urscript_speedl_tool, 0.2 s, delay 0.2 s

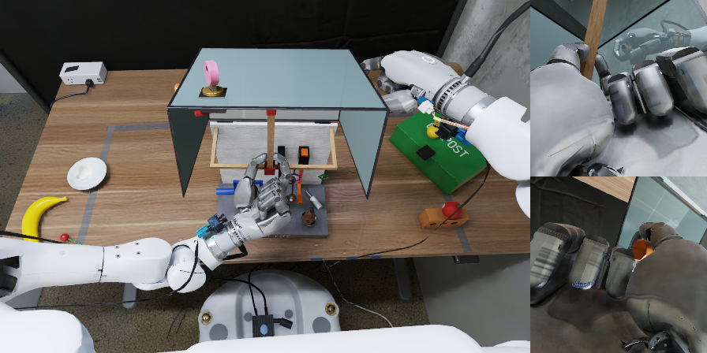R 171 460 451, -41 86 30, 0 33 -94, 0, tips -53 -161 223, -54 -164 223, -28 -145 132, -7 -147 129, 13 -153 122. L 10 541 369, 6 -86 52, 100 2 -7, 9, tips -62 158 214, -64 176 216, -33 152 123, -12 153 120, 8 160 113. Camera 868, 0 86 51, 100 0 0

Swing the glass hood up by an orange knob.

speedl(in_tool([0.000, 0.000, 0.000, 0.00, 0.00, 0.00]), a=5) # right
rq_move(255) # right
set_thumb([0.000, 0.000, 0.000]) # right
set_index([0.000, 0.000, 0.000]) # right
set_middle([0.000, 0.000, 0.000]) # right
set_ring([0.000, 0.000, 0.000]) # right
set_little([0.000, 0.000, 0.000]) # right
speedl(in_tool([0.000, 0.000, 0.000, -0.03, 0.02, 0.03]), a=5) # left
rq_move(172) # left
set_thumb([0.000, 0.000, 0.000]) # left
set_index([0.000, 0.000, 0.000]) # left
set_middle([0.000, 0.000, 0.000]) # left
set_ring([0.000, 0.000, 0.000]) # left
set_little([0.000, 0.000, 0.000]) # left
